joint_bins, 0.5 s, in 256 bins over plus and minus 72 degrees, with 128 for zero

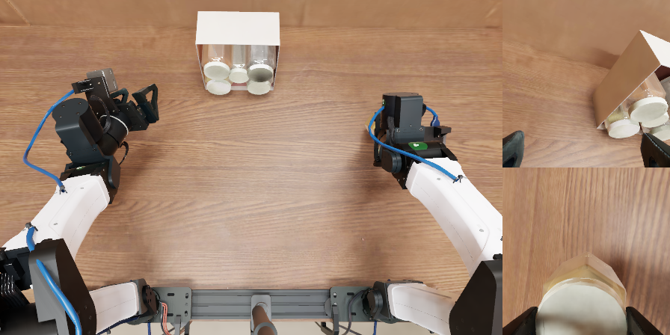R joints 4 85 50 -19 21 87, 372 -292 122, 57 -32 -76, -82 -11 -57, 55. L joints 11 86 39 26 25 -15, 432 265 179, 91 -25 -33, -10 -91 40, 77. Camera 63 35 791, 31 -2 -95, 0 -100 2

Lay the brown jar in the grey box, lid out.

154 131 118 153 148 143 38 138 125 134 113 139 138 209
